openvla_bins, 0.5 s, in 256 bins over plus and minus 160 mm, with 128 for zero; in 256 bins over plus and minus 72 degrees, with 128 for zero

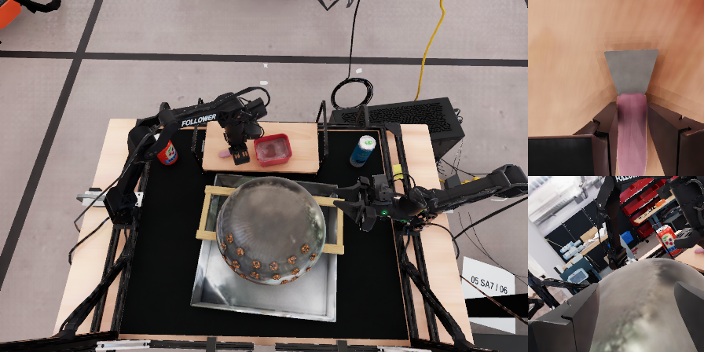R 196 54 849, -97 -22 4, 16 -53 83, 51. L -96 -91 1104, -2 42 91, 29 87 -39, 19. Camera 1026, -1 -41 -91

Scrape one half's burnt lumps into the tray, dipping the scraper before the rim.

117 130 113 107 125 127 159 127 123 117 128 128 128 0
